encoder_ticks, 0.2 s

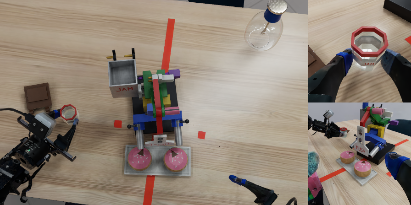R joints -21 60 -52 76 20 5 74, 128 -142 159, 59 81 3, 81 -59 -1, 90. L joints -1 -41 40 53 -30 -14 -37, 286 213 49, 83 -43 -36, -47 -88 -5, 38. Camera 60 -25 895, 32 4 -95, 12 -99 0
1807,2726,1457,2912,2276,2108,2893,90,2041,1581,2507,2655,1708,1887,1632,38

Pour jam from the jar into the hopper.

1807,2726,1457,2912,2276,2108,2893,91,2037,1612,2507,2595,1703,1862,1591,24
